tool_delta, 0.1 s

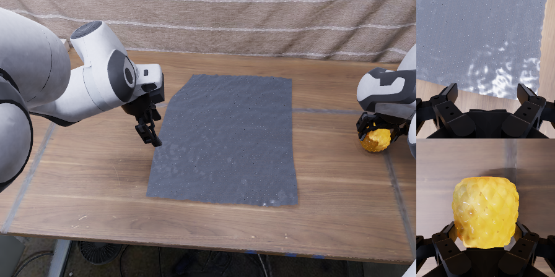R 492 820 614, 0 100 0, 100 0 -10, 77. L -134 730 571, 31 95 -2, 10 -5 -99, 85. Camera 871, 0 80 60, 100 0 0

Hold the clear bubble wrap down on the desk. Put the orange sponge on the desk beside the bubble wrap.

R500500487500500500508 L500500500
